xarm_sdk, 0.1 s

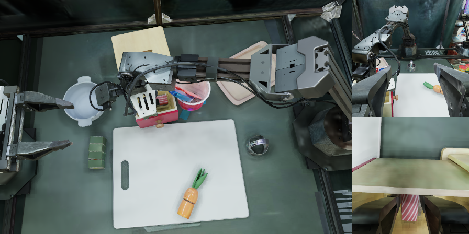R 134 36 45, 1 -8 -100, 98 18 -1, 25. L 10 170 294, 2 -100 3, -100 -2 7, 63. Camera -123 -13 715, 29 -2 -96, -8 -100 0
right.set_servo_cartesian([134.3, 36.4, 45.3, -179.5, 4.6, 100.1])
right.set_gripper_position(335)
left.set_servo_cartesian([9.6, 170.4, 294.3, 67.4, -85.9, 23.6])
left.set_gripper_position(850)

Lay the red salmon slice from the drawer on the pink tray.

right.set_servo_cartesian([133.2, 39.4, 72.0, -179.7, 3.3, 100.1])
right.set_gripper_position(199)
left.set_servo_cartesian([9.6, 170.2, 294.3, 67.9, -86.0, 23.1])
